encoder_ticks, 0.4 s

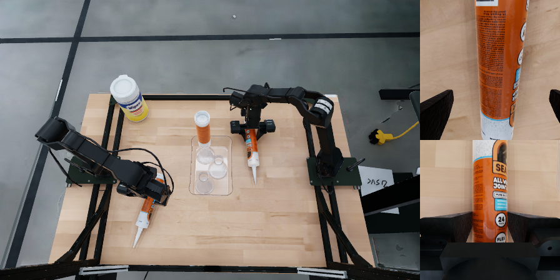R joints -35 122 82 -65 -18 50, 144 -166 19, -41 -2 -91, -3 100 -1, 47. L joints -24 85 53 -57 7 -100, -125 252 79, -13 4 -99, -26 -96 0, 79. Camera -290 1 1029, 39 1 -92, 0 -100 -1
1650,3434,2982,1310,1843,2620,47,1774,3019,2654,1400,2123,907,79

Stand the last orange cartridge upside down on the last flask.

1650,3426,2989,1295,1843,2620,2,1774,3019,2654,1400,2123,907,80
